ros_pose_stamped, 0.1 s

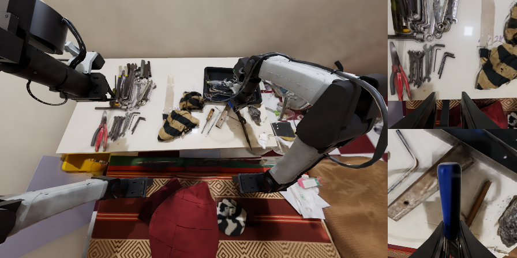R 356 -236 75, -8 -3 -100, 36 -93 0, 16. L 296 277 264, 33 0 -94, -1 -100 0, 30. Camera 55 4 562, 37 -3 -93, -3 -100 1
right_pose: {position: {x: 0.3555, y: -0.2359, z: 0.0748}, orientation: {x: 0.982, y: 0.182, z: -0.040, w: 0.007}}
right_gripper: {position: 0.0165}
left_pose: {position: {x: 0.2964, y: 0.2772, z: 0.2637}, orientation: {x: 0.986, y: -0.003, z: 0.168, w: 0.000}}
left_gripper: {position: 0.0296}

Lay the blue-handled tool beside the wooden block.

right_pose: {position: {x: 0.3276, y: -0.2230, z: 0.1028}, orientation: {x: 0.999, y: -0.053, z: -0.008, w: -0.001}}
right_gripper: {position: 0.0000}
left_pose: {position: {x: 0.2962, y: 0.2772, z: 0.2639}, orientation: {x: 0.986, y: -0.002, z: 0.168, w: 0.000}}
left_gripper: {position: 0.0300}
